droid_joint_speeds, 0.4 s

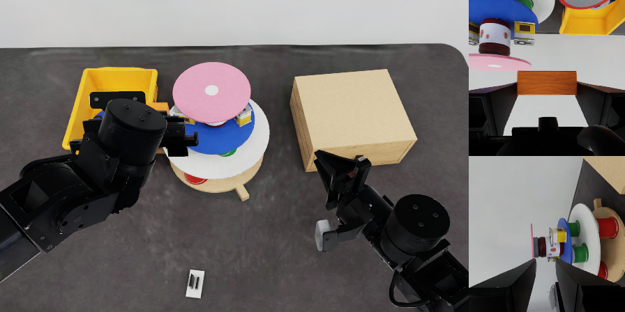R joints 28 53 19 28 -1 -91, 305 -144 218, 86 49 -13, -11 -6 -99, 20. L joints -42 74 69 -33 -37 -26, 341 134 278, 86 2 -51, -3 100 0, 64. Camera 6 -3 734, 51 0 -86, -1 -100 -1

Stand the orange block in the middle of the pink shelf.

[0.00, 0.00, 0.00, 0.00, 0.00, 0.00, 0.77, -0.08, 0.48, 0.69, -0.21, 0.00, 0.01, 0.74]
